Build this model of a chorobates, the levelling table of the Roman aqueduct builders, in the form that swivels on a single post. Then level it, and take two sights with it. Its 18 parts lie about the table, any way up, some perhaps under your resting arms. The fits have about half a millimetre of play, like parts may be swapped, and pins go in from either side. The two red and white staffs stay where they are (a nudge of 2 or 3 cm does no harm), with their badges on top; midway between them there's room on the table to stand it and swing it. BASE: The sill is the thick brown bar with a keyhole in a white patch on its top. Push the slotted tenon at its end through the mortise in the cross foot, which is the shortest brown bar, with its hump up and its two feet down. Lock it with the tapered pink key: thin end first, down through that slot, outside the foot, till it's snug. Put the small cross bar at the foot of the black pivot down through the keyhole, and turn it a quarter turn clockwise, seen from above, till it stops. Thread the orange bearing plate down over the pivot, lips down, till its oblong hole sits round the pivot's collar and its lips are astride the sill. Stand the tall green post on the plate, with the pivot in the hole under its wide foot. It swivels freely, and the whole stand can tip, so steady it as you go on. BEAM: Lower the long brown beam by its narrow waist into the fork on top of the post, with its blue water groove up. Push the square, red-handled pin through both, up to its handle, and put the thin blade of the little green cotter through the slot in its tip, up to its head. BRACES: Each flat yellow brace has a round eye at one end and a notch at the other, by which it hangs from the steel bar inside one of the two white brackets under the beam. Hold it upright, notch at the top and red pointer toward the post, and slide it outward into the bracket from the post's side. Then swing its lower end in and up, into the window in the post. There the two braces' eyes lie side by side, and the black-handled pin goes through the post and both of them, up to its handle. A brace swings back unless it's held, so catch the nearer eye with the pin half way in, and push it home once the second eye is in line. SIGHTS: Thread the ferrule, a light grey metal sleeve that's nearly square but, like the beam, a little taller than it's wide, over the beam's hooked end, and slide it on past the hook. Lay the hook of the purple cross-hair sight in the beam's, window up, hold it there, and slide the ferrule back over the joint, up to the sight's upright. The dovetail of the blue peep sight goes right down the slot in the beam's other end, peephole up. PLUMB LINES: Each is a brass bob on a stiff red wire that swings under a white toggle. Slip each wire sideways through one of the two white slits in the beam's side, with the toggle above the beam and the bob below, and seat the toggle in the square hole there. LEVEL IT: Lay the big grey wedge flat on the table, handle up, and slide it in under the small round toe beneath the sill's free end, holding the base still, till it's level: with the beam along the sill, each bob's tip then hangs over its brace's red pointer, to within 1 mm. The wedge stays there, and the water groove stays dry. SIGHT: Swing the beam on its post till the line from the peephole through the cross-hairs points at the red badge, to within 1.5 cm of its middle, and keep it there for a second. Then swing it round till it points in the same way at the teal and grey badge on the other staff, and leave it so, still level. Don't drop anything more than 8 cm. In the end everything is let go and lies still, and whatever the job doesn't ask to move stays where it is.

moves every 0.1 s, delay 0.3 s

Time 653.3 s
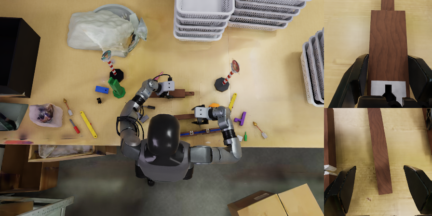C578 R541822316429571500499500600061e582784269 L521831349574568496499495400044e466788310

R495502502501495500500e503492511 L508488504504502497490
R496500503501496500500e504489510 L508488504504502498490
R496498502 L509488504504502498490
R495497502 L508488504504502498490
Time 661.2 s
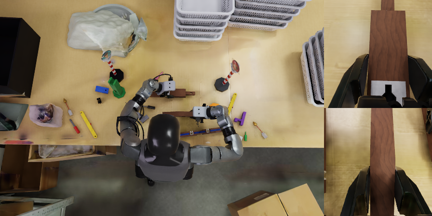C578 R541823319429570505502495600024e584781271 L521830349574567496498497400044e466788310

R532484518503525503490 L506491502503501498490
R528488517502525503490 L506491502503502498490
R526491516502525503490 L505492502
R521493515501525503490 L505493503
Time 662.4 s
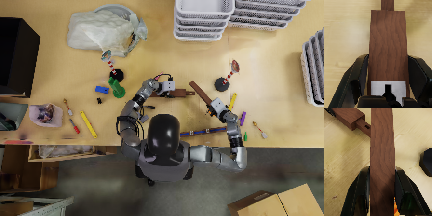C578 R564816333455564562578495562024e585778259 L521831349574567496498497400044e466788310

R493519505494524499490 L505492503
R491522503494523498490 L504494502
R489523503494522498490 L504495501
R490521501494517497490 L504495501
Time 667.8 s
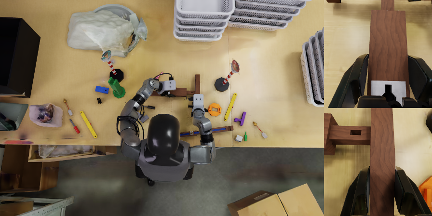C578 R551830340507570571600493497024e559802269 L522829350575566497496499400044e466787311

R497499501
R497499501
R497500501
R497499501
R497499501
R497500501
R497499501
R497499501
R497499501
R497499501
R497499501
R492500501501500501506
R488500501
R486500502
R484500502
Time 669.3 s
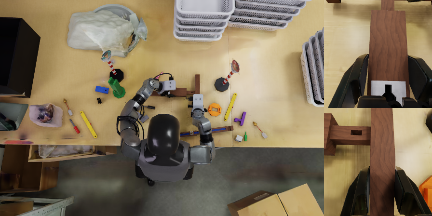C578 R551830340508570571600492497024e558803269 L522829350575566497496499400044e466787311

R488500501
R493501501
R492501501
R492501501
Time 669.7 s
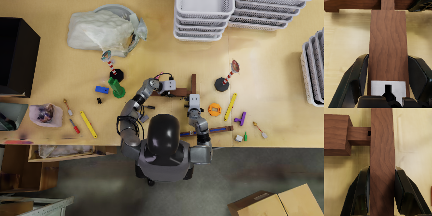C578 R546830340506570571600494497024e555804270 L522829350575566497496499400044e466787311

R495501500
R496500500
R495500500
R494501501
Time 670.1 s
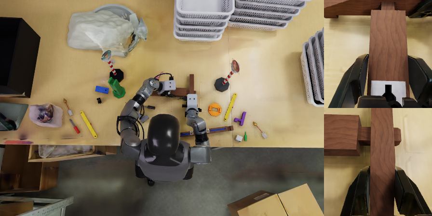C578 R543831340506570571600494497024e554804270 L522829350575566497496499400044e466787311

R493501501
R494500501
R495500500
R495500500
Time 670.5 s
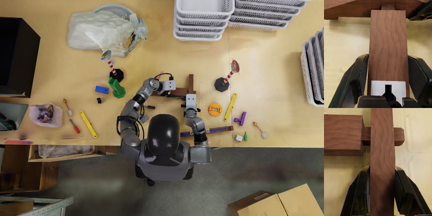C578 R542831340507570571600493497024e552804270 L522829350575566497496499400044e466787311

R495500501
R494500501
R494500501
R494500501
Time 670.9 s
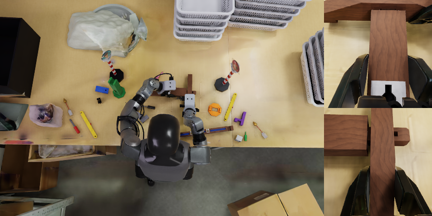C578 R540831340507570571600493496024e551804271 L522829350575566496496499400044e466787311

R495500501e502499503
R495500501e503499502
R494500500
R497500500
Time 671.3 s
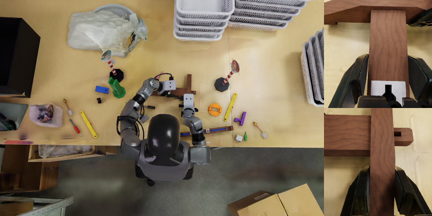C578 R540831341509570571600492496024e550804271 L522829350575566497496499400044e466787311

R499499500
R500499500
hold
hold
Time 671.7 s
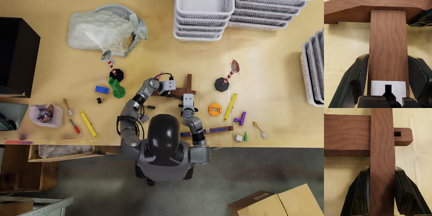C578 R540831341509570571600491495024e551804271 L522829350575566497496499400044e466787311

hold
hold
hold
R499500500500500500526
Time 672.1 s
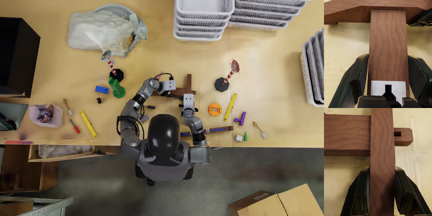C578 R540831341508570571600492496024e552804271 L522829350575566497496499400044e466787311

R500500500500500500526
R502503499499500499516
R502503498 L501498501
R502503498
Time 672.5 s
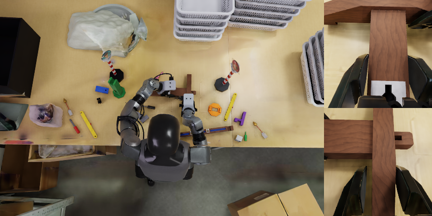C578 R539830341507569572600494497040e552804271 L522829350575566497496499400044e466787311

R502504498
R503504497
R503504497
R502504497
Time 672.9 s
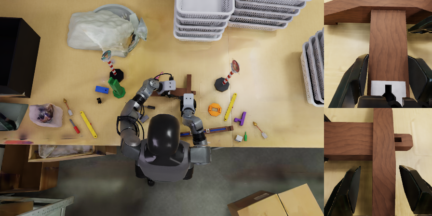C578 R539830341507568573600494497049e552804271 L522829350575566497496499400044e466788311

R502504497
R503504497498501498500
R502504497
R502504497
R503504497
R502504497
R502499492
R501494486
R501491483
R502490483
R502493485
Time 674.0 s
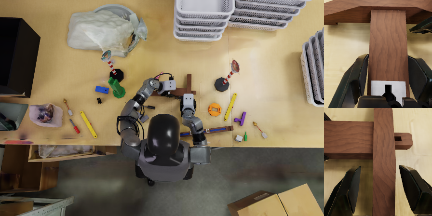C578 R539829340507568573600494497049e551804271 L522829350575566497496499400044e466787311

R502495487
R502498490497500498500e503500498
R502500492497500499500e506499499
R501503494
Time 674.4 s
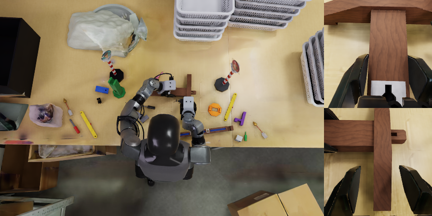C578 R538824336507568573600494496049e549805269 L522829350575566497496499400044e466787311

R501504496
R503504497
R503505497
R503505497
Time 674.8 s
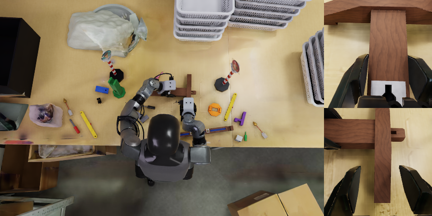C578 R538823334506569573600494497049e550805269 L522829350575566497496499400044e466787311

R503505497
R503505497
R503505497
R503505497
R503505497
R503505497
R503505497
R503505497
R503505497 L501503500
R502503498 L502506500
R501502499 L501508500
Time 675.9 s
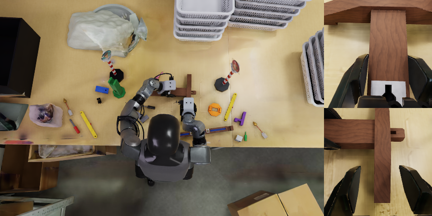C578 R538823334506569572600494497049e550805269 L522829350575566497496499400044e466787311

L499509500
L499511500
L500511499
L498509499
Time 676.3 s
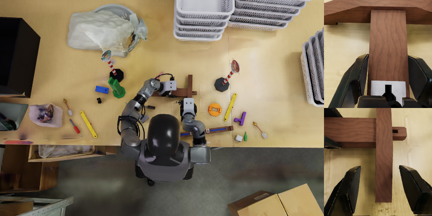C578 R539824334507570571600493497049e550805268 L524830349576565496496499400044e467788311

L498507499
L498507498
L497507499
L497507499499500503490
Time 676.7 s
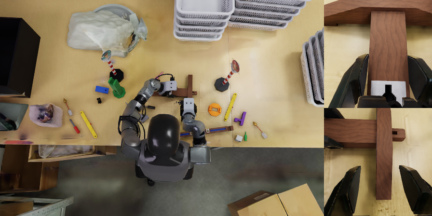C578 R539824334507570571600493497049e550805268 L524831350576565497496499400044e468788311

L497507499499500503490
L496507498499500503490
L496507498
L496507498
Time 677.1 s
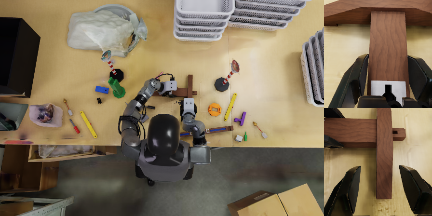C578 R539824334507570571600493496049e550805268 L525831350576565497496500400044e469788311

L496507498
L496507498
L496507498
L496507498
L497504498500500502526
L499501500500500501526
L500501499499500500522
L497505500
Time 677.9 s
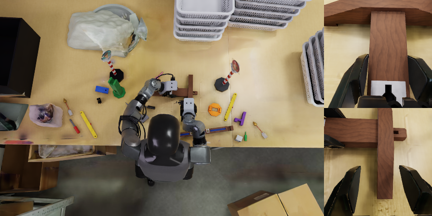C578 R539824334507570571600493496049e550805268 L525831350576565497496500400045e469788311

L496506499
L496505499
L496505499
L496505499
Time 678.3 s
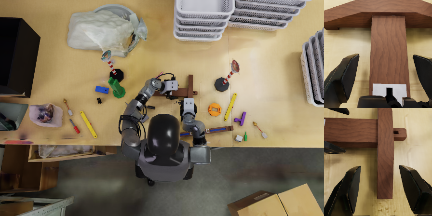C578 R539824334507570571600493496049e550805268 L526830350576565497495501400069e469787311

L496505499
L496505499
L496505499
L496505499
L496505499
L496505499
L496505499
L491500499499499501491
L485494499499499501491
L479485500500498501495
L477479501499498500500
L481484503498493500500
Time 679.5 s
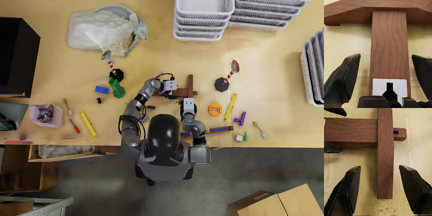C578 R539824334507570571600493496049e550805268 L523830351576566497496500400063e468787311

L486492506498488500500
L484497512498480501500
L480498518498475502500
L475499521498471503500
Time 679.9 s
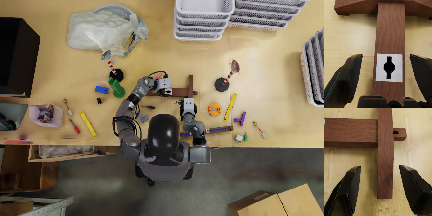C578 R539824334507570571600493496049e550805268 L515825352574567501501500400061e460786310

L472499523497468504500
L470500523497468504500
L471500523497469504500
L475500519498474503500
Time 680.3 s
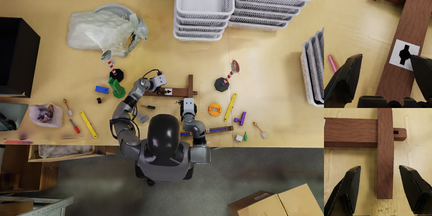C578 R539824334507570571600493496049e550805268 L508825358569570521531498405061e456787308

L480500515498478503500
L484501510498484502500
L487501508498487502500
L490501506499490501500
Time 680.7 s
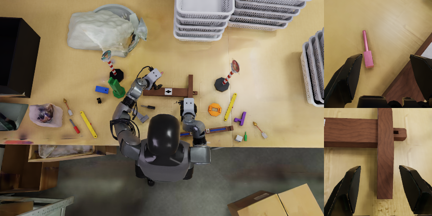C578 R539824334507570571600493496049e550805268 L498825366554573541562499421061e456788307

L492501505499492501500
L494500504500494501500
L495502502499496501500
L497500502
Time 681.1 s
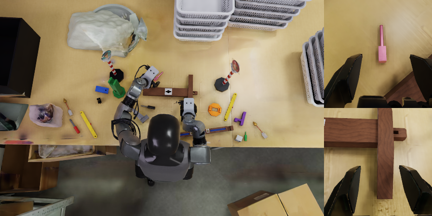C578 R539824334507570571600493496049e550805268 L494825368546575548573499431061e458789307

hold
hold
hold
hold
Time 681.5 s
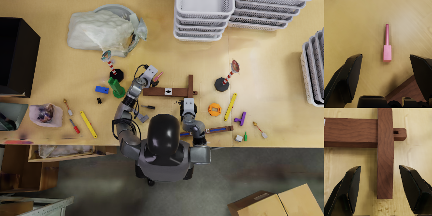C578 R539824334507570571600493496049e550805268 L493825369543576549576500434061e458789307

L503507500500500500476
L506514501500501500476
L507519503501501500487
L505523503
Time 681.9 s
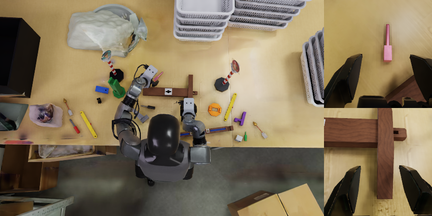C578 R539824334507570571600493496049e550805268 L493825369543576549576499435055e458789308

L502520503
L500518503
L500514502
L500512501
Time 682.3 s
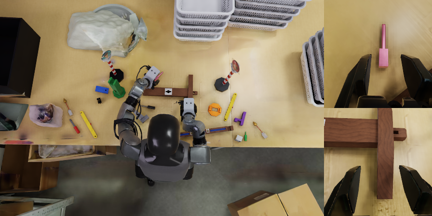C578 R539824334507570571600493496049e550805268 L496831370545575549575498434037e461790308

L500506501
L500502501
hold
hold
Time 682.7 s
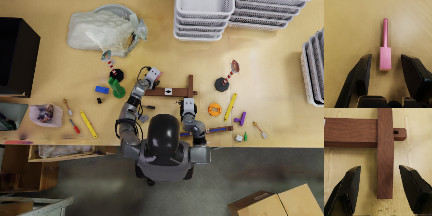C578 R539824334507570571600493496049e550805268 L496835371544575549576498435037e463791307

hold
L500501500500502501463
L500501500500501501463
L500501500500501501478
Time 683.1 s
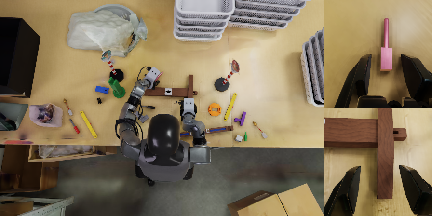C578 R539824334507570571600493496049e550805268 L496836371544575549576498435037e463791308

L499502499500500501488
L499501499500500500488
L499501499500500500488
hold
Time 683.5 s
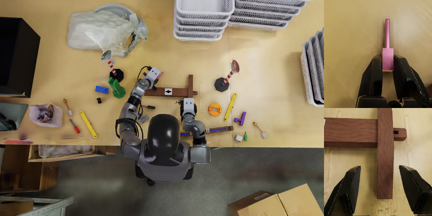C578 R539824334507570571600493496049e550805268 L497836371544575549575499434013e463790308

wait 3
R505499497503501501500 L499493500
R510498495506503503500 L499486500
R516496494510504506500 L501478500498498499490
R516493495512505508500 L504473501497496498490
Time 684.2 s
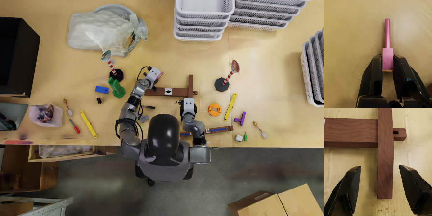C578 R539824333507570571600494496049e551805267 L497835371544575549575499434013e463790308

R515492497512505507500 L508477500493492496490
R511491499511504506500 L509483499489488495490
R510492500509503504500 L515487496484484492490
R509494500507502503500 L514489495480480491490
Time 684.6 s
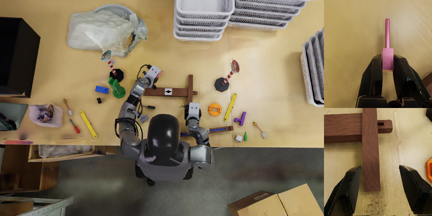C578 R545825330507565576600500491049e557803258 L496829371542577548577497436013e463788309

R506495500505502502500 L516490493478478491490
R505496500504502501500 L517490492478478491490
R504497500e507496498 L519492489477478491490
R503498500e508496500 L520492489478478490490
